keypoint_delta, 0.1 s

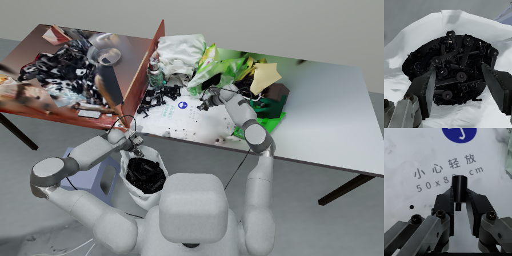R 69 1104 897, -43 83 36, 48 -13 87, 16. L -290 1231 640, 20 96 21, 73 0 -69, 49. Camera 1173, 1 83 56, 100 -2 0

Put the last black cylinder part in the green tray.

R498483500506497513491501485 L500500500503501496497501502
